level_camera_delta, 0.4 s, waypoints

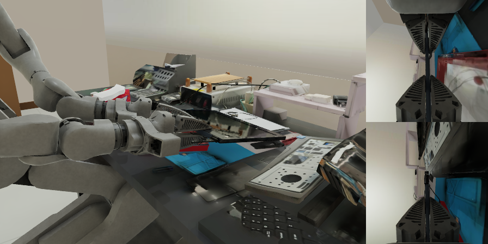R 61 286 713, 81 18 56, -13 98 -12, 13. L 18 293 804, 99 15 5, -14 98 -12, 15. Camera 356, 0 34 94, 100 0 0

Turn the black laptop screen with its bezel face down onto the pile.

R503482501495500496487 L502486499496500496485
